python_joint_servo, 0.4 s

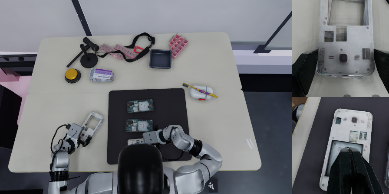R joints -29 -43 37 -39 7 50 63, 163 -11 46, -15 68 -72, 98 20 -1, 0. L joints 16 55 22 -18 -23 44 -46, 227 280 26, 56 -32 -77, -50 -86 -1, 69. Camera -1 -19 989, 38 0 -92, -5 -100 -2
right.servo_j([-0.503, -0.757, 0.643, -0.684, 0.117, 0.877, 1.102])
right.gripper.move(0.000)
left.servo_j([0.278, 0.965, 0.389, -0.318, -0.410, 0.765, -0.804])
left.gripper.move(0.069)

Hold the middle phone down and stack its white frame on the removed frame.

right.servo_j([-0.502, -0.757, 0.647, -0.687, 0.115, 0.873, 1.103])
left.servo_j([0.297, 0.959, 0.384, -0.312, -0.398, 0.755, -0.799])
left.gripper.move(0.052)
